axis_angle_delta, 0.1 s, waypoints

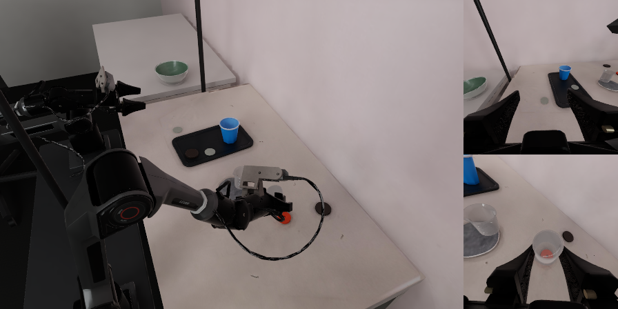R 437 -199 83, 75 36 -56, 61 -71 35, 44. L 184 294 165, 97 0 -26, 0 -100 0, 94. Camera 142 -600 702, 29 67 -69, 92 -39 0

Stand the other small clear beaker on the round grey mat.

right position: -2.5 -1.0 0.0; rotation: -0.98 0.17 0.13 15.7; gripper: 3.0
left position: 0.0 0.0 0.0
